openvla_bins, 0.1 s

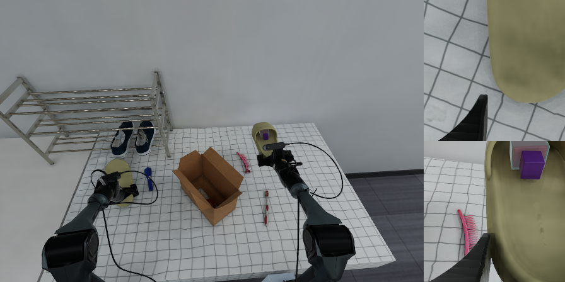R 266 57 926, -1 -29 96, 99 -16 -4, 93. L -398 251 909, -17 39 90, 90 -31 31, 99. Camera 926, 1 -67 -74

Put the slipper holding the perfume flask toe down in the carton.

118 126 113 126 125 125 133 128 128 128 128 128 128 254
